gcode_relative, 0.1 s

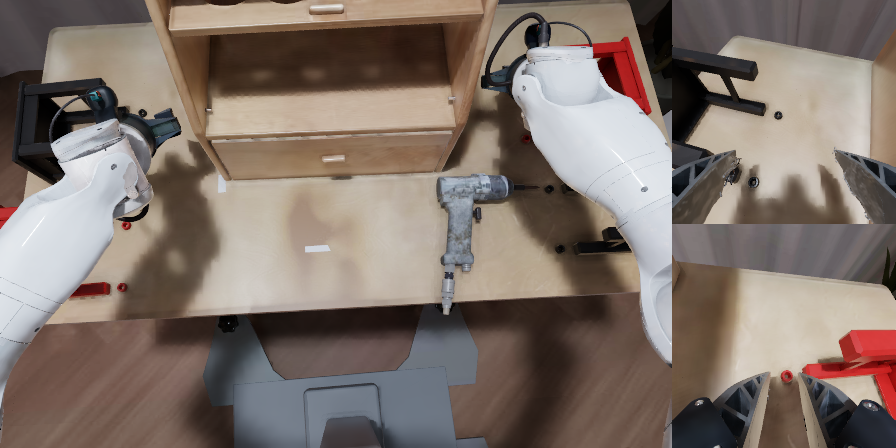R 652 -358 63, 61 -20 -76, -11 -98 17, 24. L 576 300 107, 64 19 -75, 28 -96 0, 87. Camera 191 2 771, 29 -1 -96, -8 -100 -1

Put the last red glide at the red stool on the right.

T1 G91 G1 X-10.7 Y5.3 Z5.2 A1.9 B-0.4 C0.3 S24.4
T2 G91 G1 X0.0 Y0.0 Z0.0 A0.0 B0.0 C0.0 S87.5
